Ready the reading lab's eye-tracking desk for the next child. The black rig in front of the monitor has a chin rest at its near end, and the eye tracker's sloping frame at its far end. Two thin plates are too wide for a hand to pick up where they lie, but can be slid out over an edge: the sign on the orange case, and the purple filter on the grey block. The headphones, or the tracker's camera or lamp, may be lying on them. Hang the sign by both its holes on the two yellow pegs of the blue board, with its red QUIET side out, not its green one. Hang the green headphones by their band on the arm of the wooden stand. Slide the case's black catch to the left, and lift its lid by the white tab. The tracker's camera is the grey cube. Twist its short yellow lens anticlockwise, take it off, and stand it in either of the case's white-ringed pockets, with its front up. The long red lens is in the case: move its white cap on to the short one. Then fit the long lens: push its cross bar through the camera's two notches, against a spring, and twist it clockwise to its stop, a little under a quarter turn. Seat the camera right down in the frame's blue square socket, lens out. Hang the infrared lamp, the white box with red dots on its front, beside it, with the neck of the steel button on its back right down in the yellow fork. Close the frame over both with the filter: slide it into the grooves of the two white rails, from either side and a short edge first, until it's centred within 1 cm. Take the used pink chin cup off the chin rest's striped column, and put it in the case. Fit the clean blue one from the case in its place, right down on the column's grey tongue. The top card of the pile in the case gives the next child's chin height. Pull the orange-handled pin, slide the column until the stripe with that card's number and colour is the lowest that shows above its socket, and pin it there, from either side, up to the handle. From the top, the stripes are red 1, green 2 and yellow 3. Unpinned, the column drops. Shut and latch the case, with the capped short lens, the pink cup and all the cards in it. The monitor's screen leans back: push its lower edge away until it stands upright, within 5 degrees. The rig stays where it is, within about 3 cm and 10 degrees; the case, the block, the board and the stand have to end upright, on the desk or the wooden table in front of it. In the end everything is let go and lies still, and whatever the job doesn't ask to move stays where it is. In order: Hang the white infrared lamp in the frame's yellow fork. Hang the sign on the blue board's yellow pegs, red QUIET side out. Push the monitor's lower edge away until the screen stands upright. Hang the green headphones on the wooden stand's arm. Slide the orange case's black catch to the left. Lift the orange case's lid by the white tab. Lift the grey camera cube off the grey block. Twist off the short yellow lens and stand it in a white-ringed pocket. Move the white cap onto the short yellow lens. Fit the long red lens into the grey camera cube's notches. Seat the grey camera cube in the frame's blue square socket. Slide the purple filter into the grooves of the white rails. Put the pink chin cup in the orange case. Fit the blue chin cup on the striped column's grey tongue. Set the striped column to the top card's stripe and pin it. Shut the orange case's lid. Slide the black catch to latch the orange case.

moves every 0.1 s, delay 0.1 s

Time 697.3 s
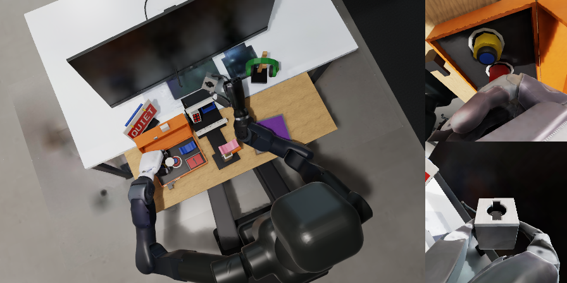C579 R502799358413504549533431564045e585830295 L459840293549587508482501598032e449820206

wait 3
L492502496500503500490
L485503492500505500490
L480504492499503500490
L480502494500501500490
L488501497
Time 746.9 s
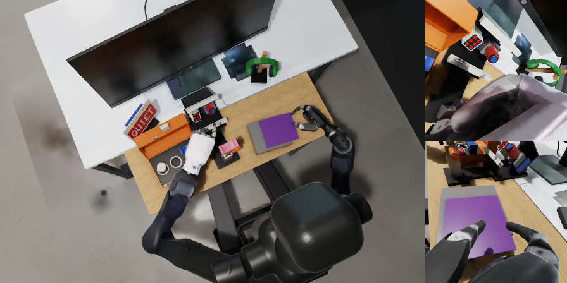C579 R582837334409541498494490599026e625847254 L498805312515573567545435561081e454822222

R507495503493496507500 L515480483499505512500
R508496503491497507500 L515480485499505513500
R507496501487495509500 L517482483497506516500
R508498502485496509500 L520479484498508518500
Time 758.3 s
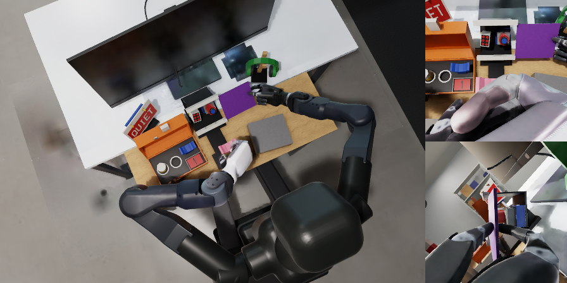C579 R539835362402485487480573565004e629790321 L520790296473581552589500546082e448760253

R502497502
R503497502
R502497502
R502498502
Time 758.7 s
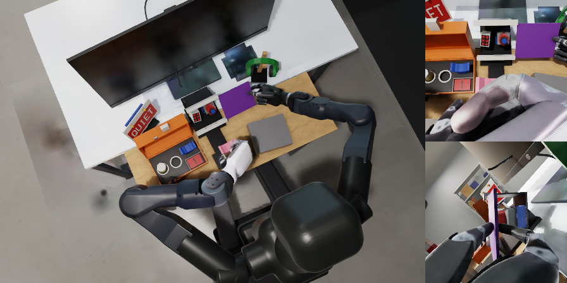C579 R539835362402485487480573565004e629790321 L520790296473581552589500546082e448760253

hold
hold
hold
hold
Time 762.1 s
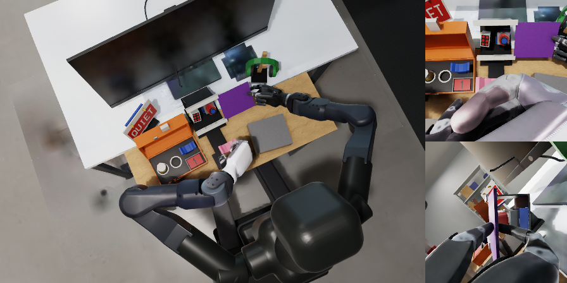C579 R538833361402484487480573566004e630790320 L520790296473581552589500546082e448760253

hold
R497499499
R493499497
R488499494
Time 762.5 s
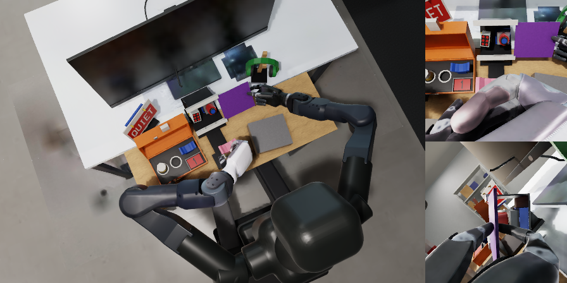C579 R538833361402485487480573566004e630791321 L520790296473581552589500546082e448760253

R485499492
R486499493
R491499496
R492499497
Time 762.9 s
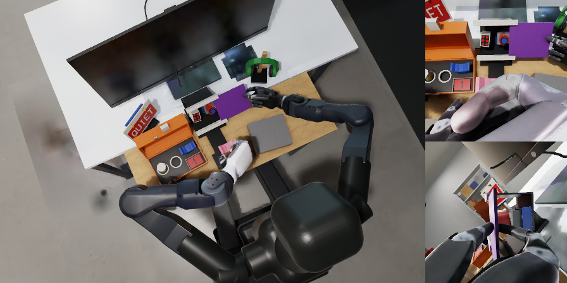C579 R533834359402485487480573565004e628791321 L520790296473581552589500546082e448760253

R492499497e499508498
R491499496e498509497
R493501495
R492501495
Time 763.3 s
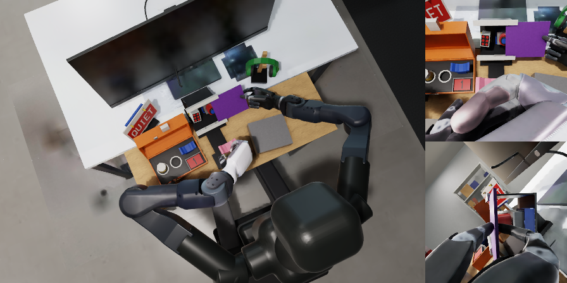C579 R531833358402484487480573566004e627793321 L520790296473581552589500546082e448760253

R494501496
R496501498
R498500499
hold
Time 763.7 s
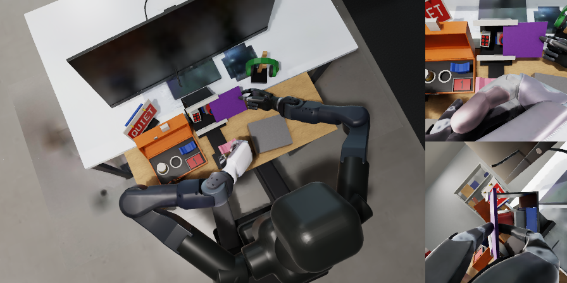C579 R529833357402484487479573565004e626794321 L520790296473581552589500546082e448760253

hold
R492500496
R485500493
R482500491
R483500492
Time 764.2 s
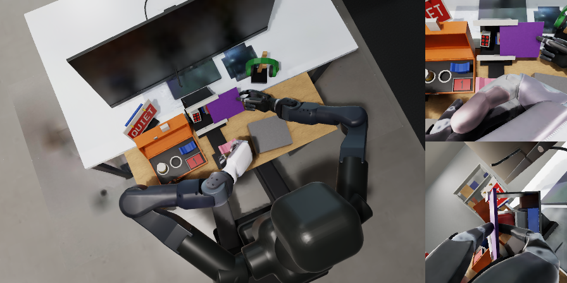C579 R526833355402484487480573565004e624795321 L520790296473581552589500546082e448760253

R486500493
R492500495e497508498
R494500496e499508497
R493500496
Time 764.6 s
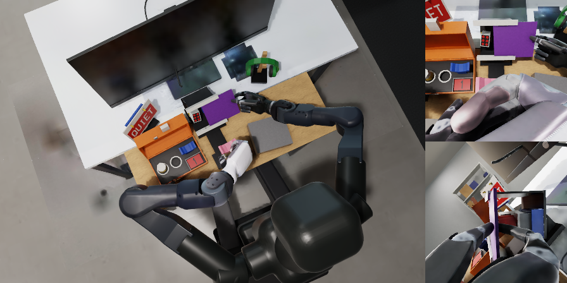C579 R522833354402484487480572566004e622796321 L520790296473581552589500546082e448760253

R491500494
R491500494
R491500494
R493500495
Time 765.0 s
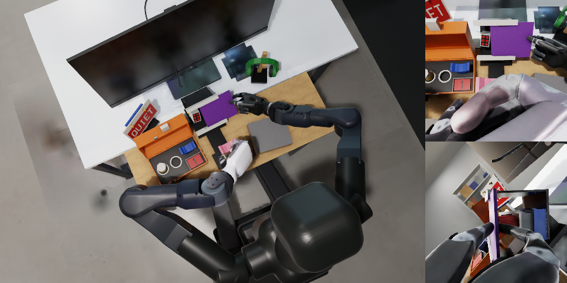C579 R520833352402484487480573566004e621798320 L520790296473581552589500546082e448760253

R496499497
R498499498
R498500498e500504498
R498500499
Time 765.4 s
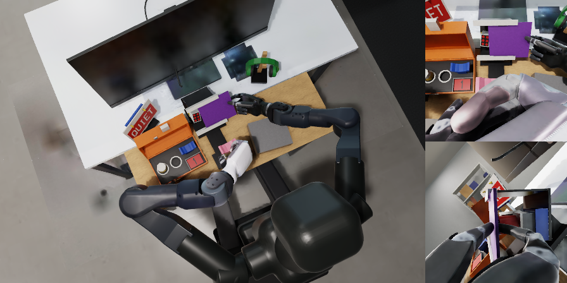C579 R519833352402484487480573566004e620798320 L520790296473581552589500546082e448760253

hold
hold
hold
hold
R494500497
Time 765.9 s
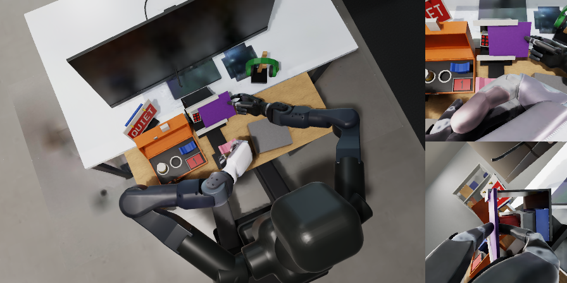C579 R518833352402484487480573566004e619799320 L520790296473581552589500546082e448760253

R488500493
R485499491
R486499492
R488499493
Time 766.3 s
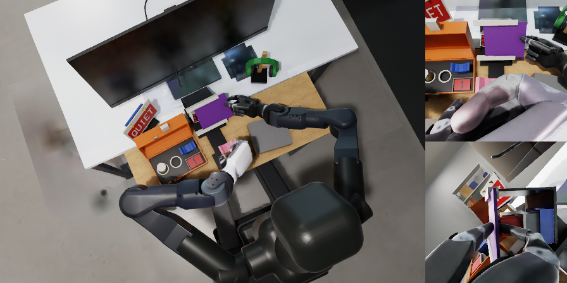C579 R515834350402485488480573565004e617800320 L520790296473581552589500546082e448760253

R492500495
R494500496e497507497
R494500496e497508497
R493500496
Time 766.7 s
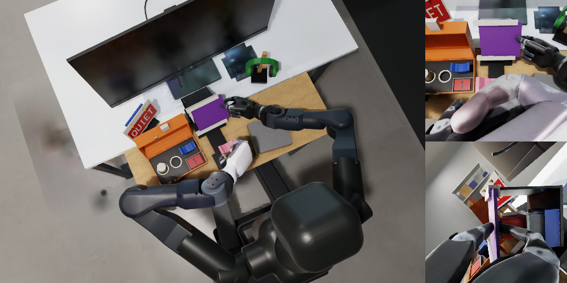C579 R512834349402485487480573566004e615801320 L520790296473581552589500546082e448760253

R492499495
R493499496
R496500497
R498500498
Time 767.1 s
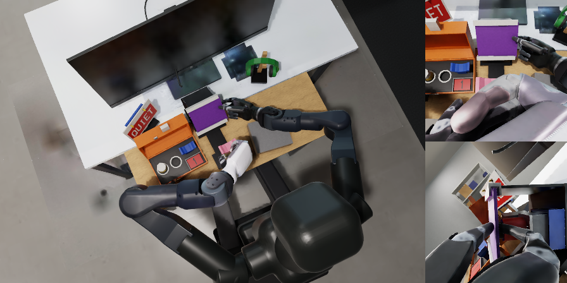C579 R509834347402485488480573566004e613803319 L520790296473581552589500546082e448760253

hold
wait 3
R500499499500500500523
R500500500500500500523
R500500500500500500511
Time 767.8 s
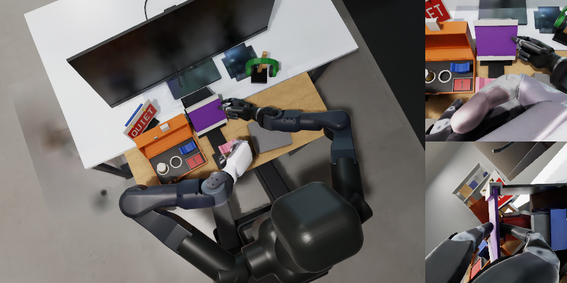C579 R509833347402484487480573565010e613803319 L520790296473581552589500546082e448760253

R502501503
R502501503
R502500503
R505500504
R509501506
R511501507
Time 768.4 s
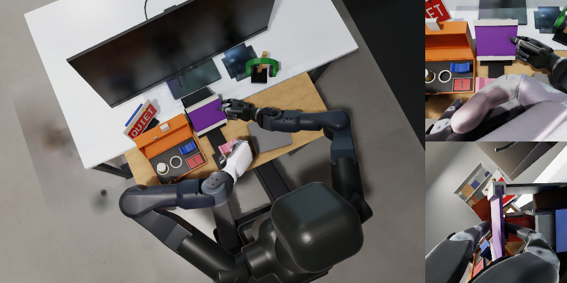C579 R508833346402483486478573565015e613803319 L520790296473581552589500546082e448760253

R513502509
R512502508
R511503506
R511503506
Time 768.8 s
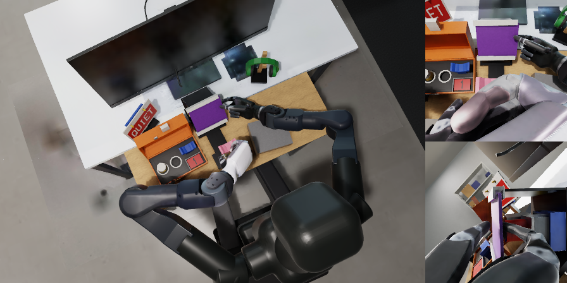C579 R511832348402483486478572566015e615802320 L520790296473581552589500546082e448760253

R511502506
R510502506
R507502504
R505503503
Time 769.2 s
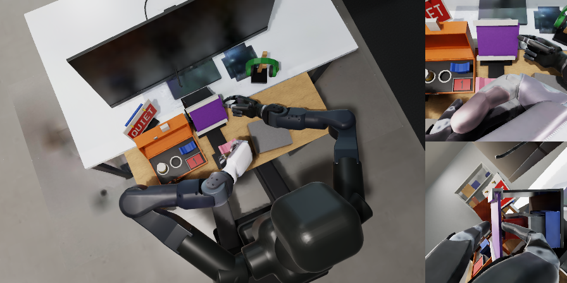C579 R514832349402483486478572566015e617801320 L520790296473581552589500546082e448760253

R504503502
R504502502
R503502502
R503502502
R502502501
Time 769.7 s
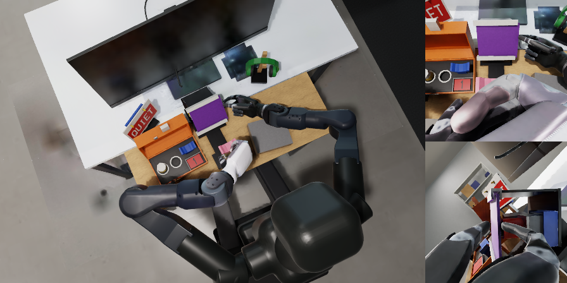C579 R514833350402484486479572566015e618801320 L520790296473581552589500546082e448760253

R502501501
hold
hold
hold
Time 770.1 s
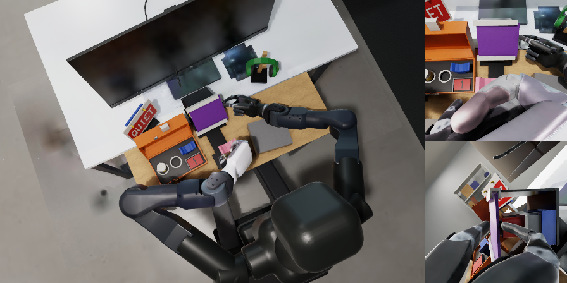C579 R515833350402484487479573566015e618801319 L520790296473581552589500546082e448760253

hold
R500500500500500500481
R500500500500500500481
hold
hold
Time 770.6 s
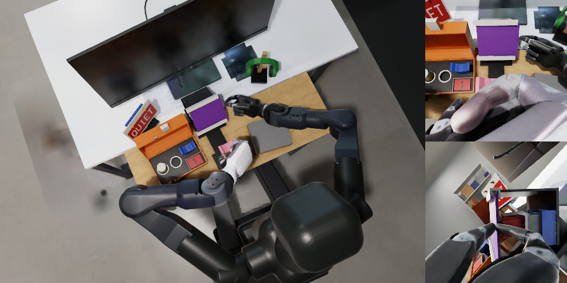C579 R515833350402484487479573566000e618801319 L520790296473581552589500546082e448760253

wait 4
R497500498
R494500497
R493500496
R493500496
R491500494
R491499494
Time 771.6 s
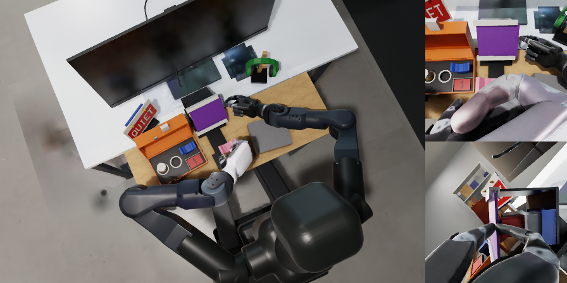C579 R514833350402484487480573565000e617801319 L520790296473581552589500546082e448760253

R493499496
R494498497
R495499497
R496499498
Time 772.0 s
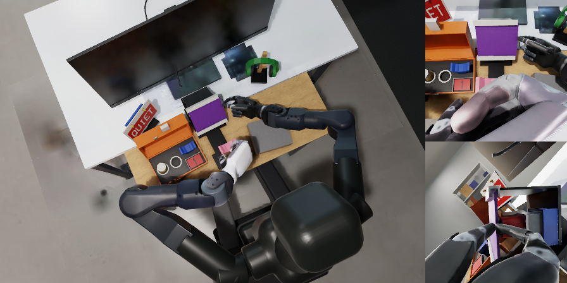C579 R513833349402485487480573565000e616802319 L520790296473581552589500546082e448760253

R497499498
R497499498
R497499498
R498499498
hold
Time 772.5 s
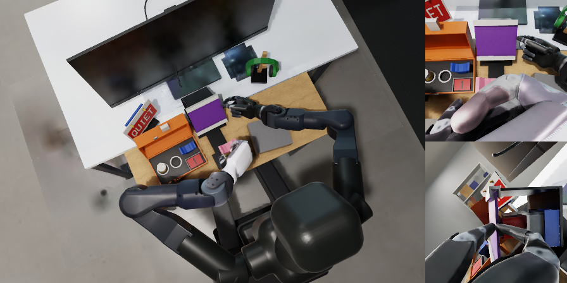C579 R512833349402484487480573565000e616802319 L520790296473581552589500546082e448760253

hold
hold
R505500503 L497506504
R511500506 L495512508
R524501512501500500500 L494517509
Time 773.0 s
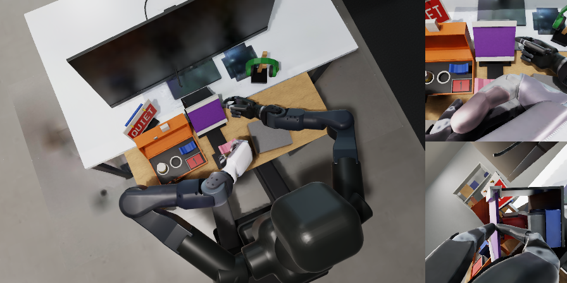C579 R512833349402484487479573565000e617802319 L519791297474580553589499545082e448761253

R535501518503500499500 L494517508
R534504517503501498500 L495513505
R525503509509501496500 L495513506
R517502499515499496500 L495514508
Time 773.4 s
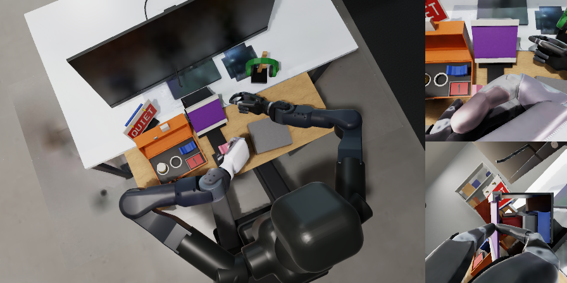C579 R521832352402484485478569569000e622800319 L518796300474581553589499546082e447765252

R513501493517498496500 L496511505
R512503493517498496500e513507493 L498506501
R511502492517498496500e513509492 L499502500
R511504493517499497500
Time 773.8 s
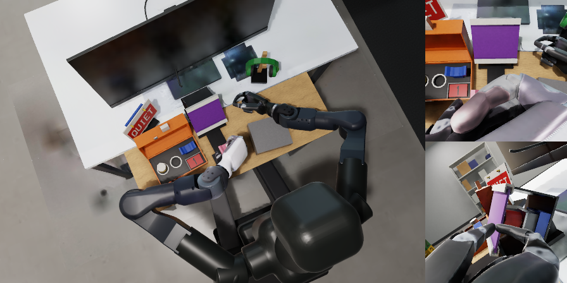C579 R524831349403494477477550584000e626800318 L517799302474581552589499546082e446768251

R511504493517498496500
R511503493517498496500
R511502493517498496500e513508491
R511502492517498496500e514511489
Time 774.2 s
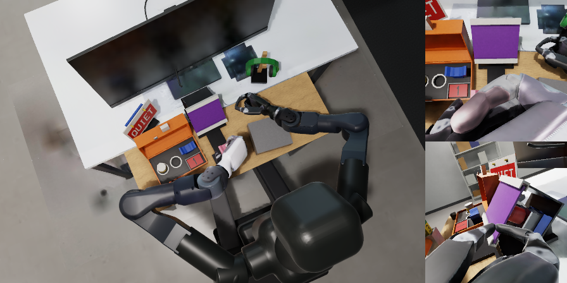C579 R526831344404505473475527593000e629802316 L516799302474581552589499546082e446768251

R512505490516499496500
R512507487516499496500 Le501506501
R510506484517498496500 Le501506501
R510506481517498496500
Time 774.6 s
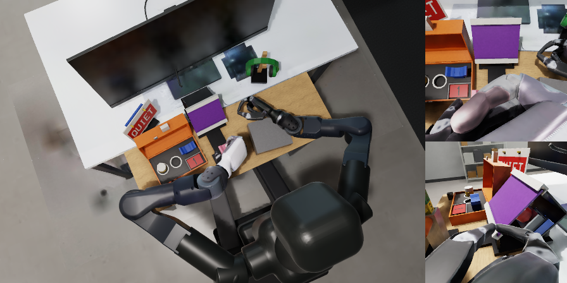C579 R528832339405516472472503596000e632805313 L516799302473581552589500546082e446769251

R510506477517498496500e513511488
R510507475517498495500e514512486
R511510472516499495500
R511510468516498496500
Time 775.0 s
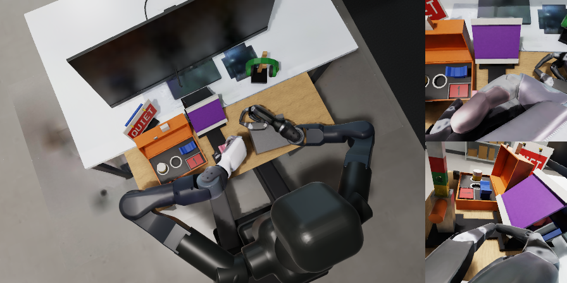C579 R530832328408528474468478592000e636808310 L516799302473581552589500546082e446769251

R510510468514498496500
R509510472512498495500
R508508477510499496500
R507506488505500497500
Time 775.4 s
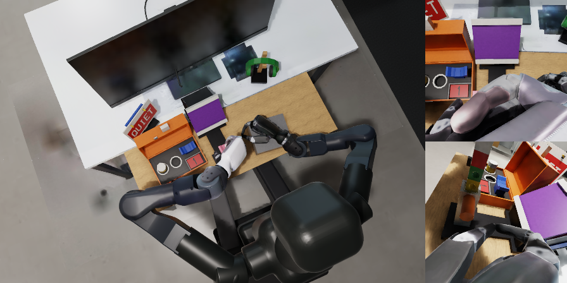C579 R532834316410536477463461584000e638810307 L516799302473581552589500546082e446769250

R506507490504500497500
R506506491506500497500
R505505490505500498500e506506492
R505505492504500498500e506506492
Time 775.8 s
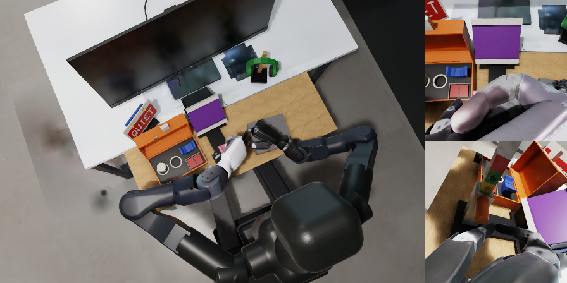C579 R533835311411540479461455580000e639811306 L516799302473581552589500546082e446769250

R504505493503500498500
R504505494503500497500
R504505494503500497500
R503505493503500498500
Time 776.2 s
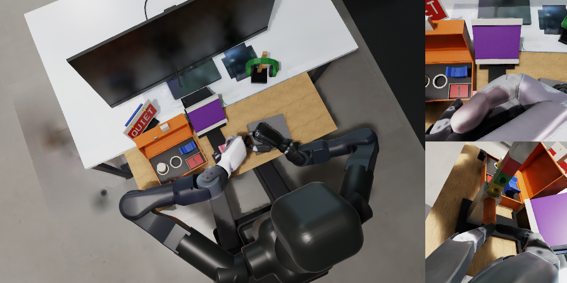C579 R534836308411542481460451578000e640813304 L516799302473581552589500546082e446769250

R503505495502500498500
R503504499 Le501505501
R502503501e503503495 Le501505501
R502503501e503503496
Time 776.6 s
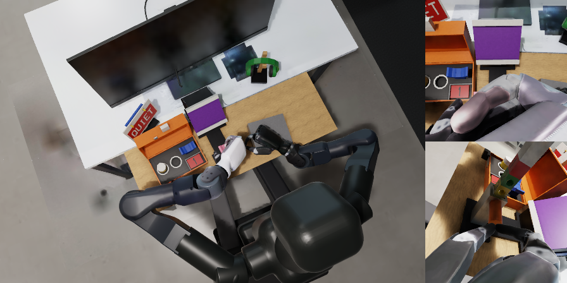C579 R534836306412543481459450576000e641813304 L515799302473581552589500546082e446770250

R502504501
R501502500
hold
hold
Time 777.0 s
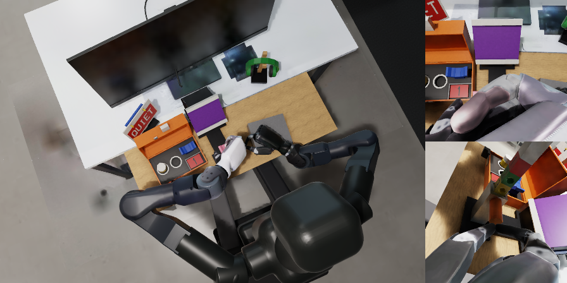C579 R535837306412544482459450576000e641814303 L516799302473581552589500546083e446771251

hold
hold
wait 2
L500500500500500500460
L500500500500500500460
